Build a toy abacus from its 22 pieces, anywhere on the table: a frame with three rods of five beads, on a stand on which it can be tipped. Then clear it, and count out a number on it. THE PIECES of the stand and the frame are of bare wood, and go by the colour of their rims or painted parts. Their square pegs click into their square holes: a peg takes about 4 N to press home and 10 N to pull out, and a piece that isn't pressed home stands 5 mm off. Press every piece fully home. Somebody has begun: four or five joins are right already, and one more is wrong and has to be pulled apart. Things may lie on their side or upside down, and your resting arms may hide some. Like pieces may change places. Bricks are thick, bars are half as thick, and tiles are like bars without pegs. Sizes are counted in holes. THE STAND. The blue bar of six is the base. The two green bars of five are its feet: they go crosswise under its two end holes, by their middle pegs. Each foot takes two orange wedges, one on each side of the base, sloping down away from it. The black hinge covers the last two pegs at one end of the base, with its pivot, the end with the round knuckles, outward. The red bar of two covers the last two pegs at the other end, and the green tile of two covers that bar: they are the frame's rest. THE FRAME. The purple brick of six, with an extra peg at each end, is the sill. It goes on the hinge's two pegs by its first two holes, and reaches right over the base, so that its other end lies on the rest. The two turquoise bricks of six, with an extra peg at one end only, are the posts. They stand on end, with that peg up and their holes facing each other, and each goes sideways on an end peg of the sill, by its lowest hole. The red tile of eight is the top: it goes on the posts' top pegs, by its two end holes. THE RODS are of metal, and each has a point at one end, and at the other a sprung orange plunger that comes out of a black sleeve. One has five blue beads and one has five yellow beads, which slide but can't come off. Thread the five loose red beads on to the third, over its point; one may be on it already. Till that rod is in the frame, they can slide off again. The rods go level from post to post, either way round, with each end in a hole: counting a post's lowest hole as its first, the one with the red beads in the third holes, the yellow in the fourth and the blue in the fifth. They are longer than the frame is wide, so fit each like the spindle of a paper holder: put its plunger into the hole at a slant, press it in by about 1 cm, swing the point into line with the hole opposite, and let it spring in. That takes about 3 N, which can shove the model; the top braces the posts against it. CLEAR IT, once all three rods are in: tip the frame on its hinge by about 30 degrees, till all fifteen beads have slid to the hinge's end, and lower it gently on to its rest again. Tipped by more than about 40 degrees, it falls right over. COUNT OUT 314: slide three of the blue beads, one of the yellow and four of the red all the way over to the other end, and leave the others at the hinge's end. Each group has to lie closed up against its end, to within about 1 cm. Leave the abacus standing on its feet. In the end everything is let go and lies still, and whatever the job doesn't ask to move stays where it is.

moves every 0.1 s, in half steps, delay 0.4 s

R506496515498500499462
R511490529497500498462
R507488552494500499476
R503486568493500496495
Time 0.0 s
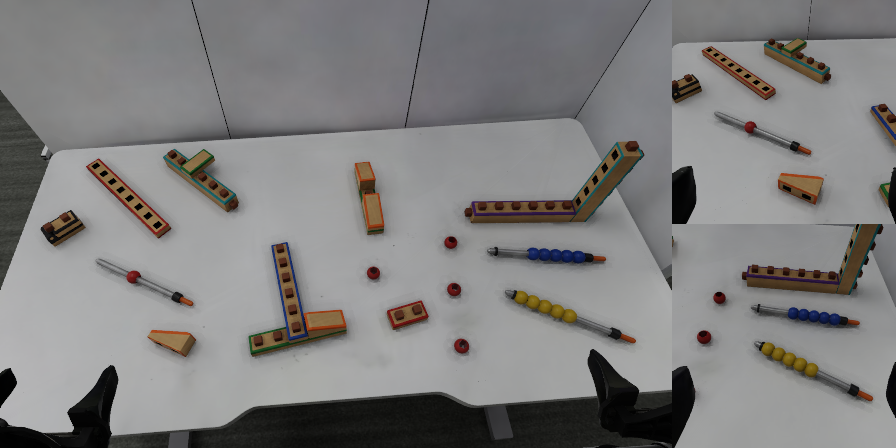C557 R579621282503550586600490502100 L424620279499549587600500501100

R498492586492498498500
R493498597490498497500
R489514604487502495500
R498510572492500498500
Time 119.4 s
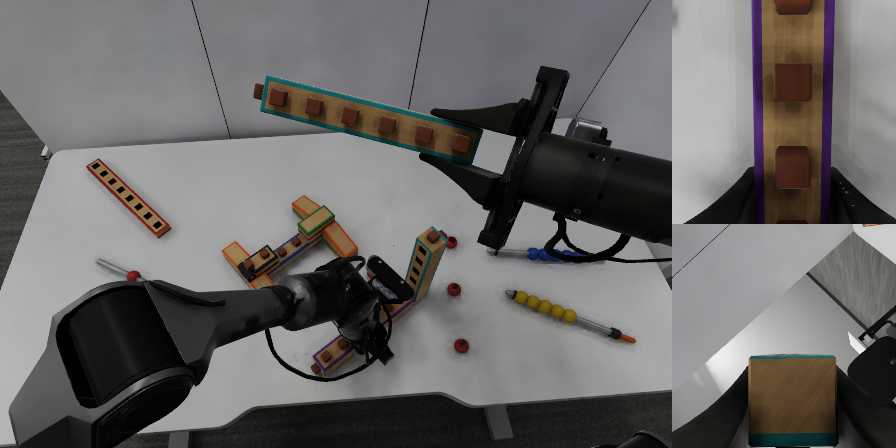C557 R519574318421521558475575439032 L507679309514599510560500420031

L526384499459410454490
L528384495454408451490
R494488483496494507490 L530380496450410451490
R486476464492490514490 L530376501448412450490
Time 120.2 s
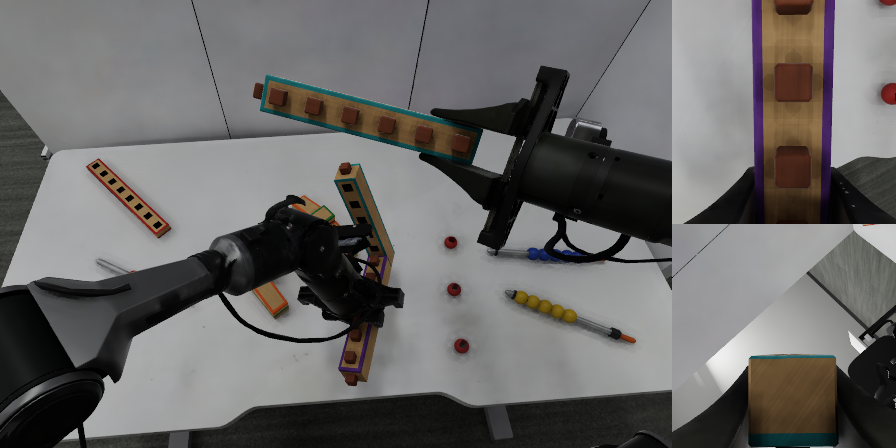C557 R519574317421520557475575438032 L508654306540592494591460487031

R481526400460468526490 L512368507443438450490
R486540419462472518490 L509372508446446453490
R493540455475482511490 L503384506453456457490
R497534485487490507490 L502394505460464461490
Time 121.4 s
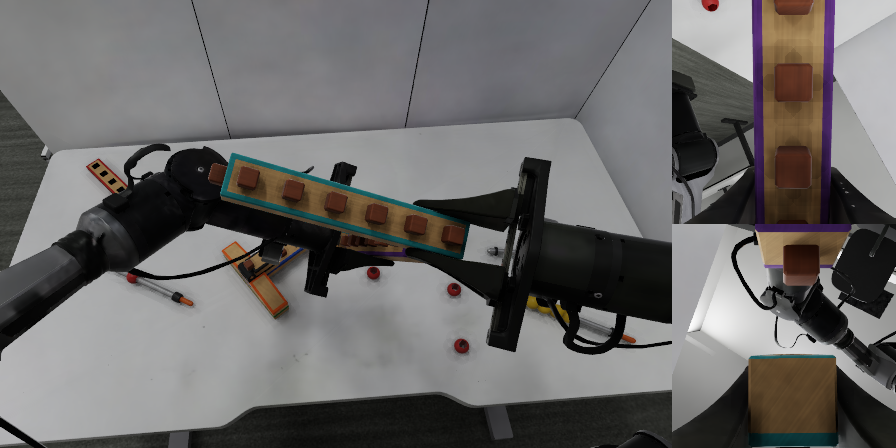C557 R514578296406510532475543413032 L513613312586550500524458587031

R497498494 L501476494503502495490
R497500494 L502482497
R498498495 L501488498
R500498496 L502492501
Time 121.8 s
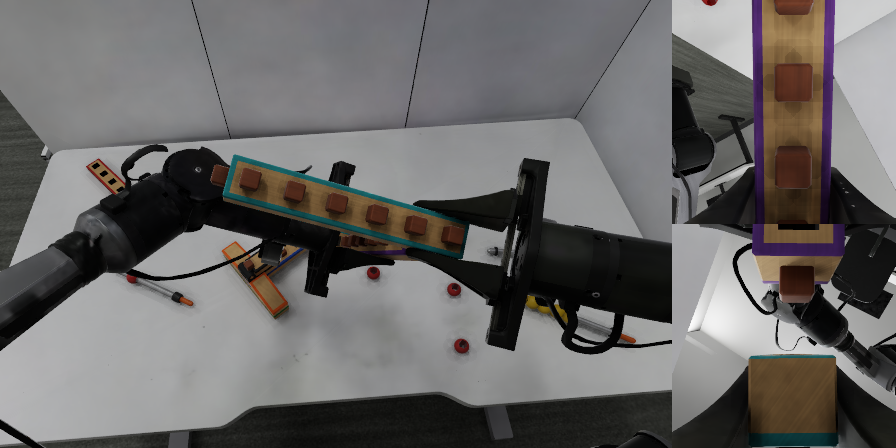C557 R514579296406510532475543413032 L513612312587549500523459588031

L501494503
L502496501
hold
hold
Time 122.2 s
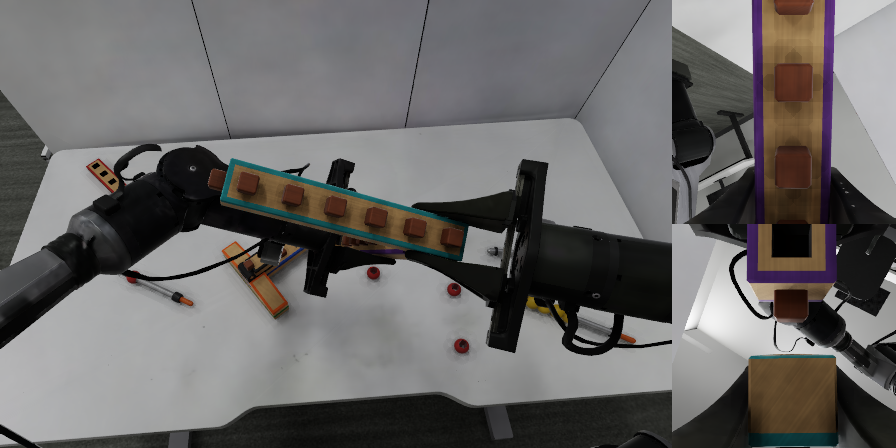C557 R513579295405510530477543413032 L513610311588548500523458588031

hold
R501502503
R503504504501500498490
R502506505
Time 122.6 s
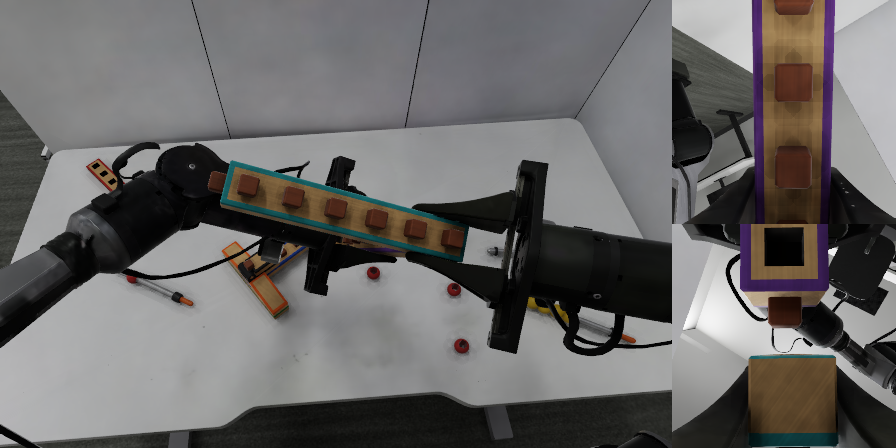C557 R513579295405510530477543413032 L513609311588547500523457587031

R502510505
R500510504
R500510504
R498508503
R499506502
R499506502
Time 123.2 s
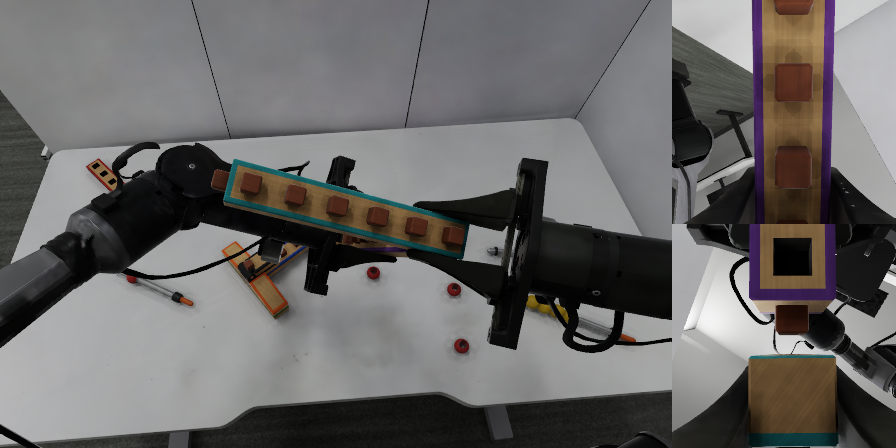C557 R514580296405510530477544413032 L513609311588547500523457587031

R499506502
R498508503
R500510504
R501510503
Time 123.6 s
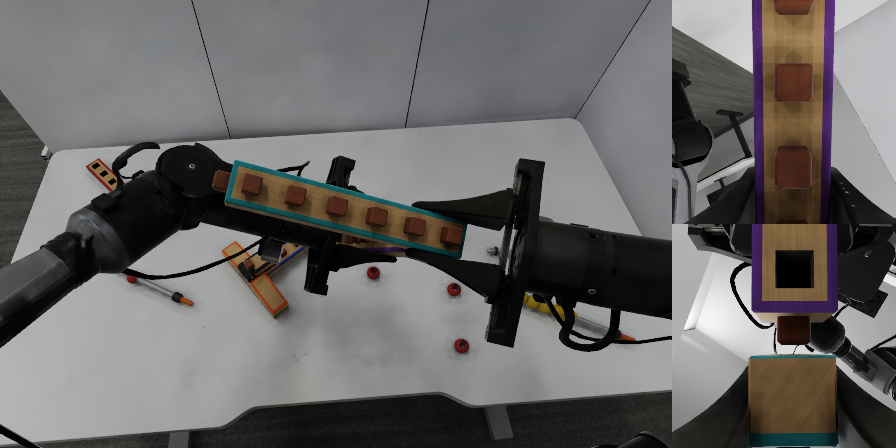C557 R514580297405510530477544413032 L513609311588547500523457587031

R501510503
R499508502
R501510503
R501510503
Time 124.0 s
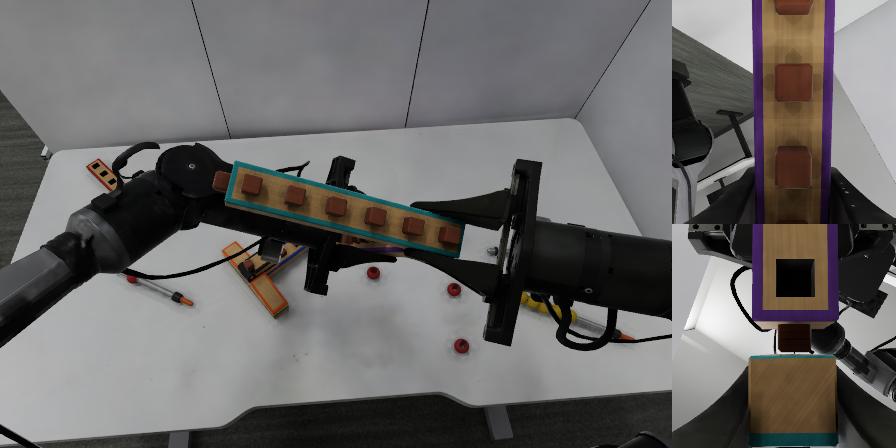C557 R514581297405510530477544413032 L513609311588547500523457587031

R501508503
R499508502
R499508502
R499508502
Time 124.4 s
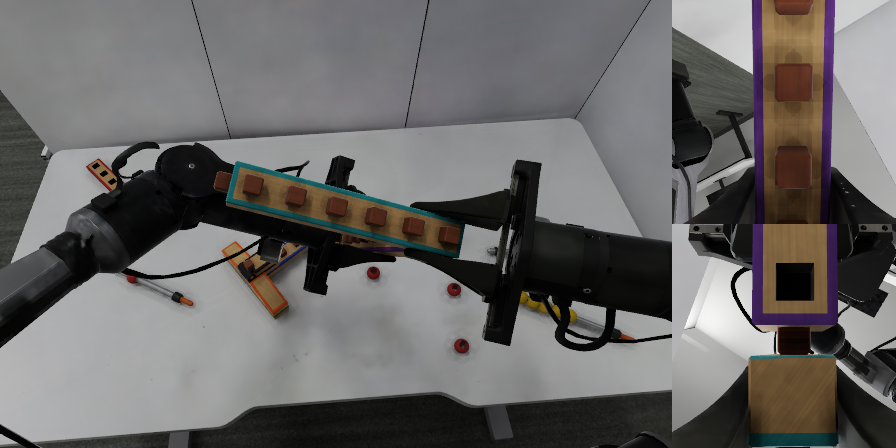C557 R514582297405510530477544413032 L513609311588548500523457587031

R499508502
R499508502
R499506502
R499506502
R500504500
hold
R498504499
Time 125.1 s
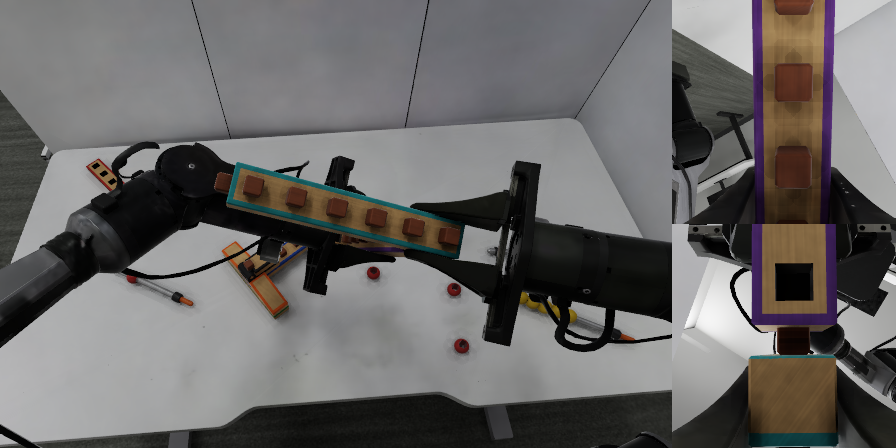C557 R514582297405510530477544413032 L513610312588548501523457587031

R496502500
R496500503
R501500507
R503500502
R506496497
R505496496
R503498495
R504498497
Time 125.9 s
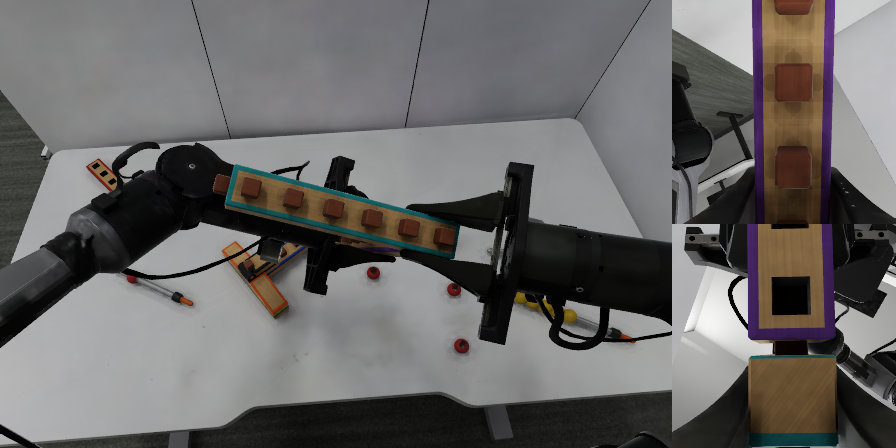C557 R513583298405511530478543412032 L513610312588548501523457587031

R500498500
hold
hold
R503496499
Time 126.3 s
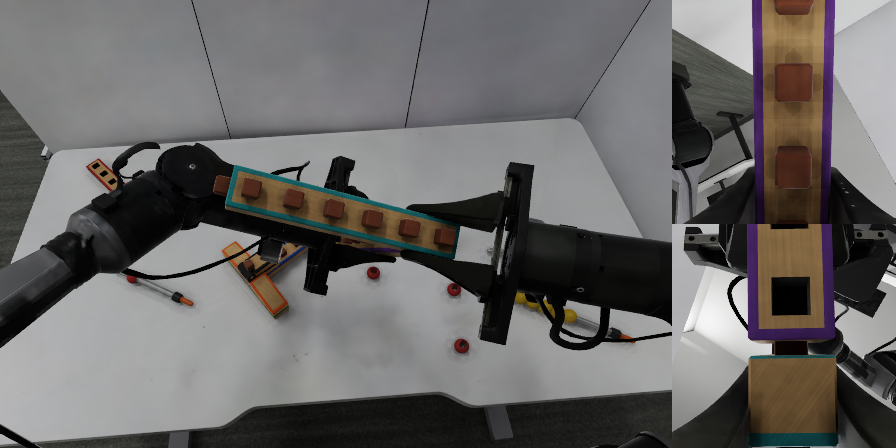C557 R513583298405511529478543412032 L513610312588548501523457587031

R504496497
R501496498
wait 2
R500506504 L499496497
R498512508501502498490 L500492496499500497490
R499532518499504493490 L506470481499504490490
R501550526495508488490 L512448466499510486490
R502546522495506488490 L511452467499508486490
R502542522494506490490 L510454469500508488490
R501520510496502495490 L505478487501504494490
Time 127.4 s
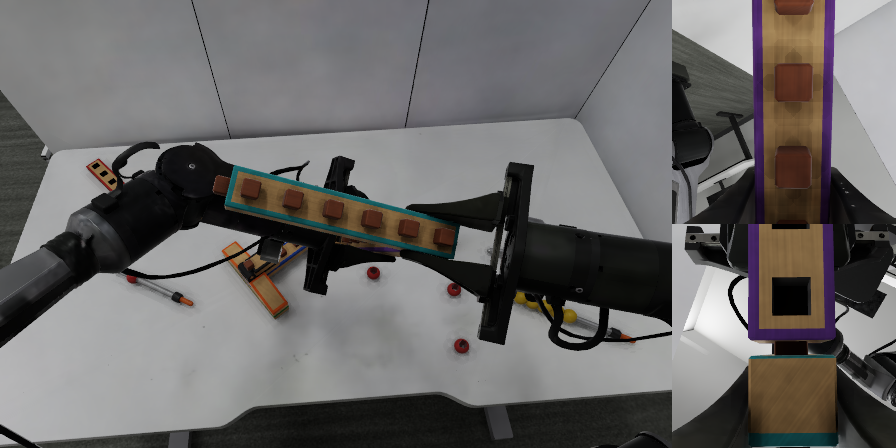C557 R513583298405511530478544413032 L513610312588548501523457587031

R500500500499500502490 L498500499500500500490
R500498500 L497502501501500503490
R499496497501498503490 L498504503501498503490
L498504503
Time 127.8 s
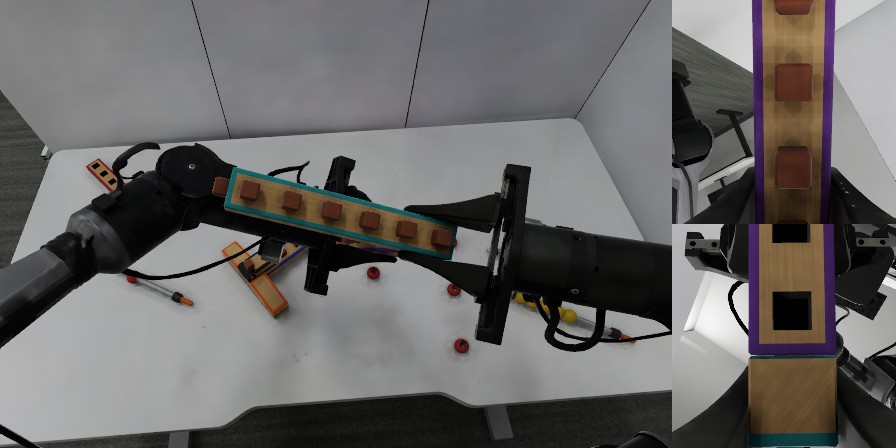C557 R513584298405511530477544413032 L513609311588547500523456587031

hold
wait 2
R500498500502500501516
R500498500500500500516
R500498500500500500514
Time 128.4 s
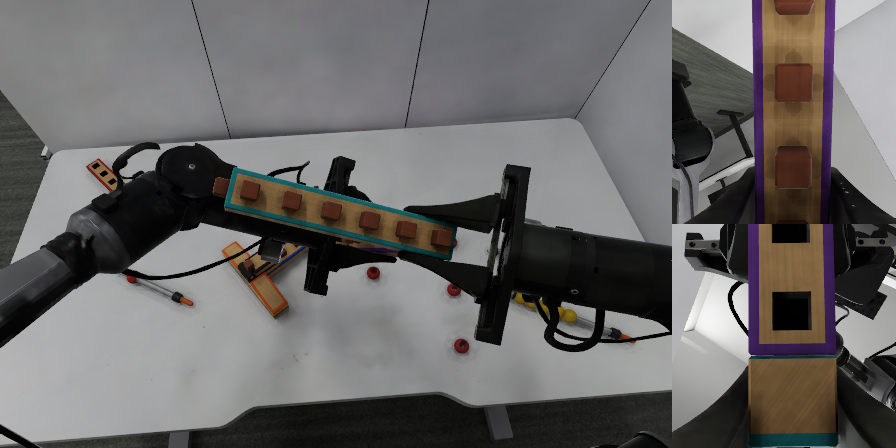C557 R513584298405511530477544413032 L513609311588547500523456587031

hold
hold
hold
hold
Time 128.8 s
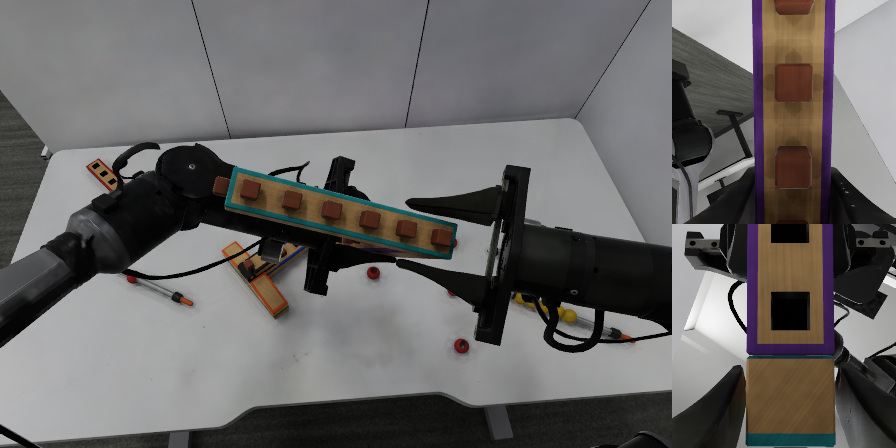C557 R513584298405510530477544413046 L513609311588547500523457587031

hold
hold
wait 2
L491506511507504508490
L484512525511508518490
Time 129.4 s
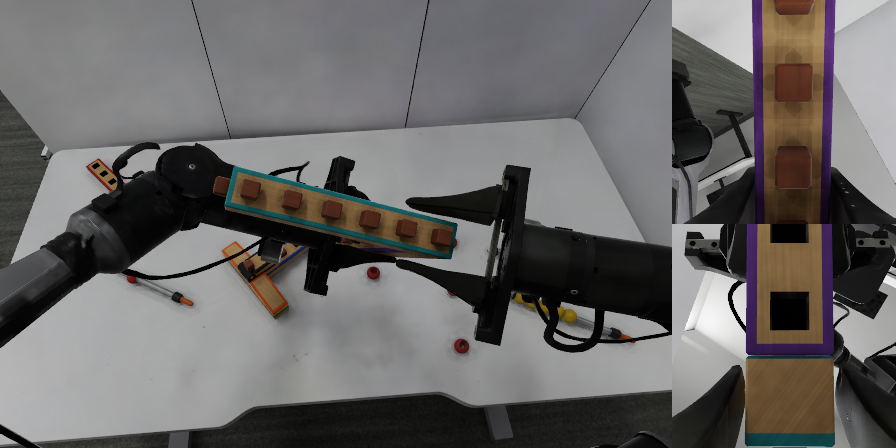C557 R513584298405510530477544413046 L513609311588547500523457587031

L468524544522514531490
L455540555528518541490
R512498502500502500500 L443564564540530550490
R524496502500504500500 L437580568554540555490
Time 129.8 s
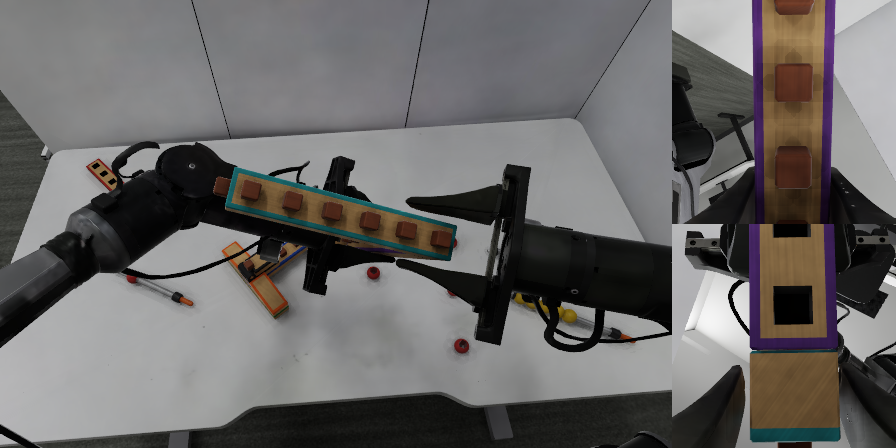C557 R513584298405510530477544413046 L513609312587549501525455586031

R536500504500508500500 L435590567563554556490
R545502502501510498500 L436594565565564555490
R543544526496516482500 L439590560564574554490
R536590550491522467500 L442586554560578552490
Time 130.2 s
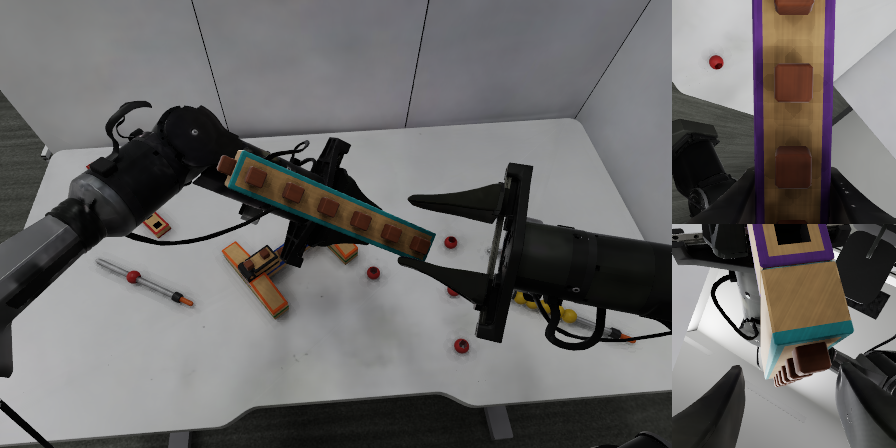C557 R514584299406511531476543413046 L506614321575566502544448573031

R524628567492524454500 L444582551557584550490
R519646580493526448500 L446578550553586548490
R512652580502524439500 L447576548549590548490
R508650576511520435500 L447572548543592550490
